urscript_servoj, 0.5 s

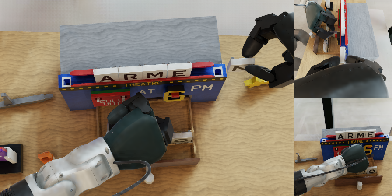R joints -66 -49 31 32 -4 31 42, 409 -159 240, -6 73 -68, 100 8 0, 12, tips -25 70 123, -24 89 121, -58 39 54. L joints -53 38 -65 -2 74 2 2, 350 7 128, 66 6 -75, 9 -100 0, 13, tips 12 71 123, 11 86 122, 46 35 50. Camera 144 -8 880, 31 0 -95, 2 -100 0
servoj([-1.1486, -0.8475, 0.5421, 0.5508, -0.0751, 0.5358, 0.7336]) # right
rq_move(222) # right
set_thumb([-0.025, 0.070, 0.123]) # right
set_index([-0.024, 0.089, 0.121]) # right
set_middle([-0.058, 0.039, 0.054]) # right
servoj([-0.9175, 0.6714, -1.1421, -0.0291, 1.2959, 0.0342, 0.0383]) # left
rq_move(219) # left
set_thumb([0.012, 0.071, 0.123]) # left
set_index([0.011, 0.086, 0.122]) # left
set_middle([0.046, 0.035, 0.050]) # left

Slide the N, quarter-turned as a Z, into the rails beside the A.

rq_move(255) # right
set_index([-0.024, 0.090, 0.121]) # right
servoj([-0.9930, 0.8139, -0.9805, -0.2566, 1.0424, -0.0316, -0.1155]) # left
rq_move(195) # left
set_thumb([0.012, 0.069, 0.124]) # left
set_index([0.011, 0.087, 0.122]) # left
